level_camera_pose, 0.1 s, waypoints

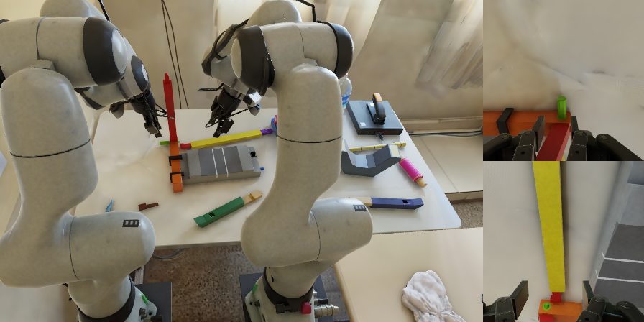R -41 844 913, -38 92 -11, 31 2 -95, 65. L -237 841 887, 24 97 4, -19 0 98, 34. Camera 922, 5 74 67, 100 -7 0
R490711478462592489531502405065 L441710472524597504481500598034

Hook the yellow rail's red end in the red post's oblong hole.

R492712480472596491533501405065 L441711473525597505482500598035
